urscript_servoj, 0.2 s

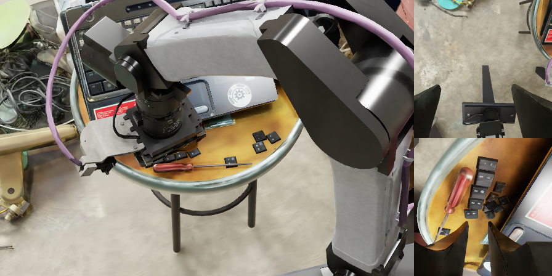R joints 40 106 66 -49 0 -67, 263 -55 30, 3 2 -100, 96 28 4, 23. L joints 12 86 110 -87 5 9, 277 280 317, 47 2 -88, 3 -100 0, 87. Camera -120 4 713, 48 -12 -87, -23 -97 0
servoj([0.6927, 1.8471, 1.1596, -0.8467, 0.0015, -1.1613]) # right
rq_move(188) # right
servoj([0.2080, 1.4993, 1.9274, -1.5132, 0.0821, 0.1583]) # left
rq_move(0) # left

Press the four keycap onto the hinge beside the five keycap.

servoj([0.6938, 1.8476, 1.1505, -0.8453, 0.0073, -1.1587]) # right
rq_move(191) # right
